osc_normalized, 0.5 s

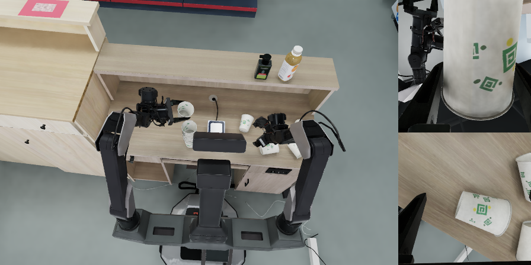R 373 -272 128, 44 13 -89, 58 -79 17, 106. L 410 109 293, 27 -92 -29, 96 22 20, 66. Camera -142 45 1158, 46 0 -89, 2 -100 1

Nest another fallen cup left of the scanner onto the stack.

[0.000, 0.000, 0.000, 0.000, 0.000, 0.000, -1.00, -0.142, -0.077, -0.020, -0.244, 0.230, -0.183, -0.05]
